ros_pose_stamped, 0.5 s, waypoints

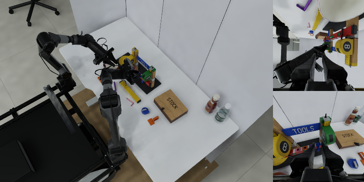R 341 -16 152, 86 -18 -47, -20 -98 0, 18. L 260 110 182, 30 -90 -33, 94 33 -4, 18. Camera -151 -672 1291, 31 42 -85, 81 -59 0
right_pose: {position: {x: 0.3410, y: -0.0159, z: 0.1518}, orientation: {x: 0.854, y: -0.088, z: 0.511, w: 0.053}}
right_gripper: {position: 0.0180}
left_pose: {position: {x: 0.2600, y: 0.1103, z: 0.1821}, orientation: {x: 0.463, y: 0.671, z: -0.349, w: 0.462}}
left_gripper: {position: 0.0184}

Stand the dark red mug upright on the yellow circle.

right_pose: {position: {x: 0.2897, y: -0.0106, z: 0.1437}, orientation: {x: 0.911, y: -0.244, z: 0.328, w: -0.055}}
right_gripper: {position: 0.0169}
left_pose: {position: {x: 0.2860, y: 0.1720, z: 0.1381}, orientation: {x: 0.560, y: 0.738, z: -0.184, w: 0.327}}
left_gripper: {position: 0.0233}
